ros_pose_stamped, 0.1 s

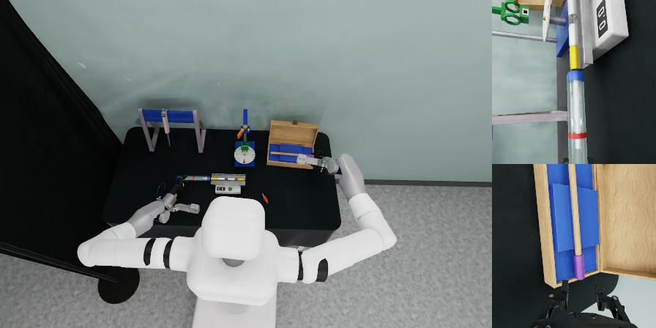R 586 -334 140, 62 26 -75, 79 -11 61, 35. L 452 314 53, 92 -27 -29, -31 -1 -95, 24. Camera -157 -39 1333, 49 3 -87, 8 -100 1
right_pose: {position: {x: 0.5856, y: -0.3336, z: 0.1397}, orientation: {x: 0.669, y: 0.652, z: 0.331, w: 0.132}}
right_gripper: {position: 0.0347}
left_pose: {position: {x: 0.4521, y: 0.3136, z: 0.0529}, orientation: {x: -0.511, y: 0.621, z: -0.493, w: 0.331}}
left_gripper: {position: 0.0238}

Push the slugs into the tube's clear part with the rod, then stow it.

right_pose: {position: {x: 0.6084, y: -0.3592, z: 0.1205}, orientation: {x: 0.637, y: 0.690, z: 0.312, w: 0.144}}
right_gripper: {position: 0.0336}
left_pose: {position: {x: 0.4521, y: 0.3136, z: 0.0528}, orientation: {x: -0.511, y: 0.621, z: -0.493, w: 0.332}}
left_gripper: {position: 0.0050}
